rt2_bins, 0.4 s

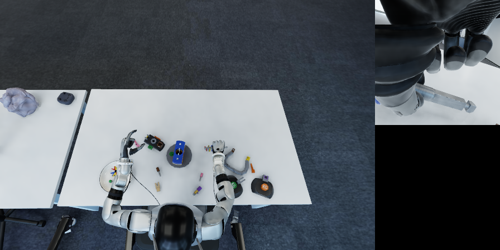R 436 -190 40, 22 18 -96, 96 12 25, 13, tips -41 79 127, -39 106 126, -32 75 77, -47 78 73, -57 81 60. L 351 221 278, 59 -80 2, 68 52 52, 65, tips 8 60 136, 5 140 130, 14 81 76, 29 84 75, 42 84 66. Camera -6 -28 1121, 48 2 -88, 8 -100 2

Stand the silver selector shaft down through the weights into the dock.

0 128 127 127 128 128 128 255 128 128 128 128 128 128 128 128 128 128 128 128 128 128 128 128 128 128 128 128 128 52 128 128 128 128 128 128 128 128 128 128 128 128 128 128 128
